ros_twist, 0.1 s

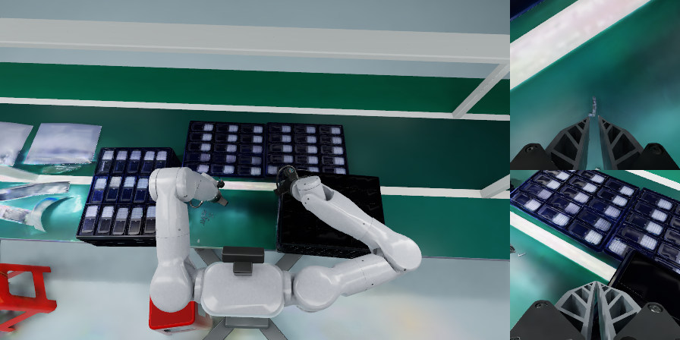R 418 -135 279, 53 29 -80, 48 -88 0, 0. L 418 154 41, 17 -11 -98, -53 -85 0, 8. Camera -80 -26 1338, 46 1 -89, 3 -100 1

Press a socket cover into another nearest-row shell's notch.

right_twist: {linear: {x: 0.000, y: 0.000, z: 0.000}, angular: {x: 0.00, y: 0.00, z: 0.00}}
right_gripper: {position: 0.000}
left_twist: {linear: {x: 0.003, y: 0.000, z: 0.009}, angular: {x: 0.00, y: 0.00, z: 0.00}}
left_gripper: {position: 0.006}
